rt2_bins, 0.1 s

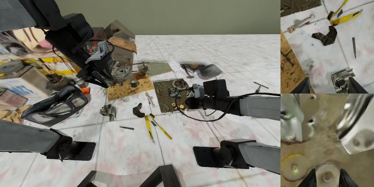R 278 -292 21, 57 9 -82, 14 -99 -1, 28. L 228 153 240, -10 -55 -83, -98 17 1, 44. Camera -13 4 464, 62 4 -78, 4 -100 -2

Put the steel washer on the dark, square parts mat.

0 128 128 128 128 128 128 255 128 128 128 128 128 128 140
